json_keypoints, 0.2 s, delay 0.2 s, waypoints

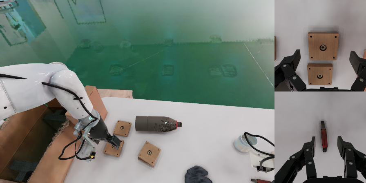R 410 -332 71, 3 -2 -100, 100 -8 3, 43. L 396 290 82, -1 0 -100, 4 100 0, 94. Camera 215 31 712, 61 24 -75, 24 -96 -12
{"right": {"points": [406.6, -329.5, 190.8, 378.7, -329.4, 69.9, 441.9, -334.2, 71.9]}, "left": {"points": [397.0, 289.9, 202.2, 397.9, 346.9, 82.2, 393.2, 233.0, 82.2]}}

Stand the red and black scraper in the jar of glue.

{"right": {"points": [408.2, -328.6, 184.1, 377.8, -334.5, 64.0, 440.1, -332.8, 64.4]}, "left": {"points": [396.9, 290.1, 202.2, 397.8, 347.1, 82.1, 393.4, 232.6, 82.4]}}
